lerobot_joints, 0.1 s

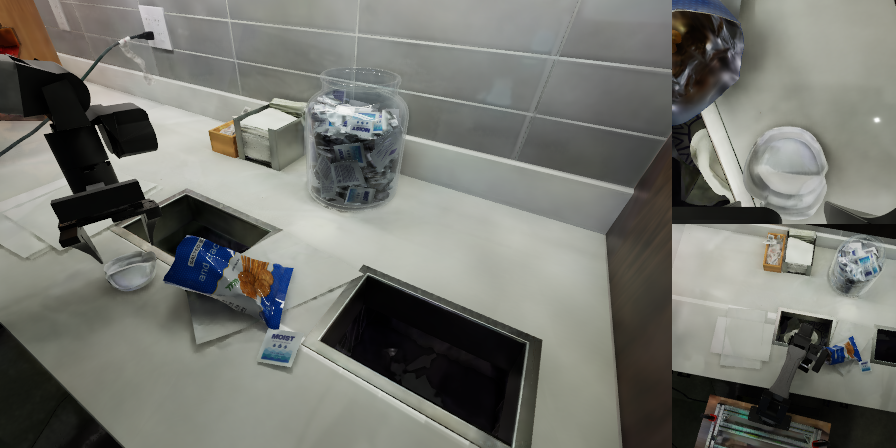R joints -9 100 83 -75 17 98, 308 -57 41, -8 -28 -96, -96 29 0, 72. Camera 165 -571 410, 66 44 -60, 57 -82 3
{"j1.pos": -9.0, "j2.pos": 99.7, "j3.pos": 82.8, "j4.pos": -75.2, "j5.pos": 17.1, "j6.pos": 98.0, "grip.pos": 98}

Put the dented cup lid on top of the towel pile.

{"j1.pos": -8.6, "j2.pos": 99.6, "j3.pos": 77.4, "j4.pos": -71.1, "j5.pos": 17.4, "j6.pos": 96.8, "grip.pos": 100}
